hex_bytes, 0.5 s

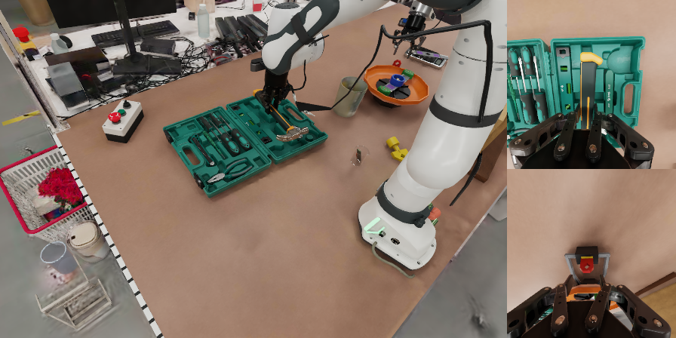R 763 647 1305, -20 85 -49, 93 0 -38, 59. L 118 654 840, 1 100 1, 84 -1 54, 31. Camera 757, 6 76 64, 100 -8 0

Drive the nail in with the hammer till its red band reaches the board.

8008008008008008005548067F98D58157F47A1FED
